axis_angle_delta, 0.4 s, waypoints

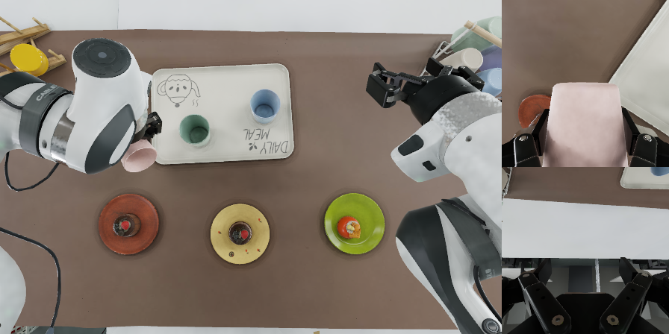R 674 -252 357, 74 8 -67, -9 100 2, 87. L 578 263 134, -17 22 -96, 51 -81 -28, 69. Camera 443 -1 862, 12 -1 -99, 0 -100 1

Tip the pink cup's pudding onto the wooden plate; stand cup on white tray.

right position: 0.0 0.0 0.0; gripper: 8.7
left position: 5.0 -1.8 -1.2; rotation: -0.71 0.12 0.70 21.8; gripper: 2.9
